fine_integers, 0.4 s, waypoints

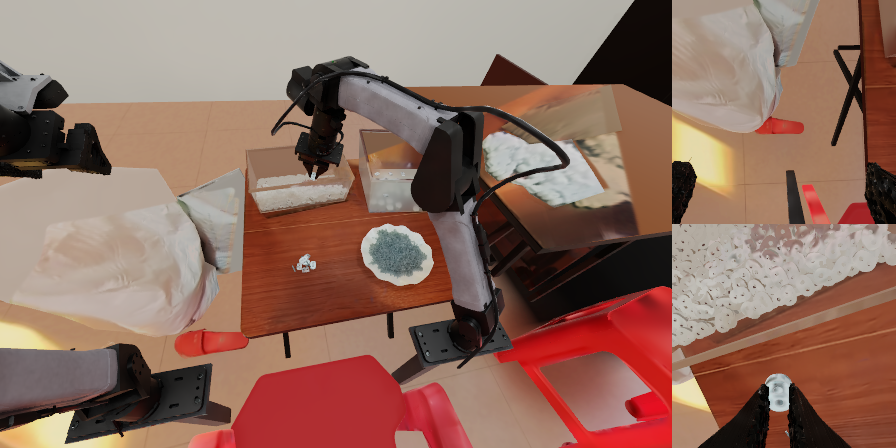R 402 -41 159, 18 14 -98, -31 -93 -19, 13. L 273 348 306, 44 -2 -90, -3 -100 1, 94. Camera -104 28 577, 62 -17 -77, -19 -98 7
40202,-4140,15883,-29272,4968,-2256,1306,27304,34755,30582,30446,-441,7028,9400

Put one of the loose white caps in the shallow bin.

47774,-4581,13578,-29137,595,-4662,980,27291,34748,30588,30443,-442,7029,9400
